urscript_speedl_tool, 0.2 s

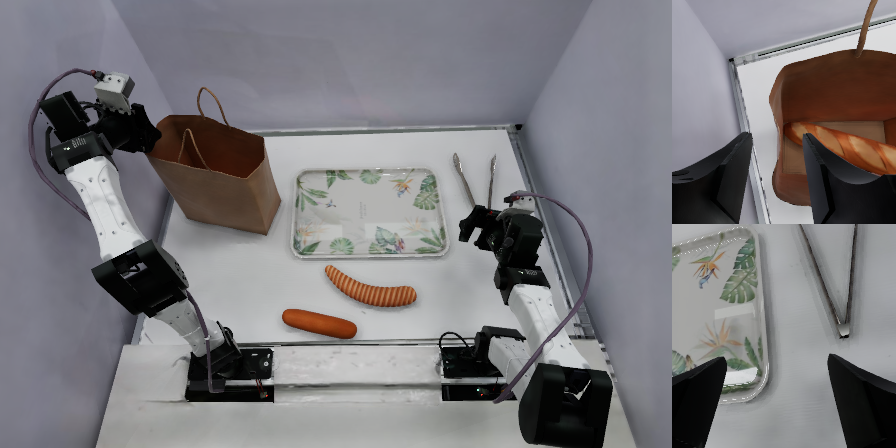R 346 826 470, -2 41 91, 97 22 -8, 83. L -444 622 612, 19 40 90, 97 6 -24, 42. Camera 969, -2 87 50, 100 2 0

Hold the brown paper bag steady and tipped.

speedl(in_tool([0.000, 0.000, 0.000, 0.00, 0.00, 0.00]), a=5) # right
rq_move(0) # right
speedl(in_tool([-0.028, 0.002, 0.046, 0.01, -0.01, -0.01]), a=5) # left
rq_move(125) # left
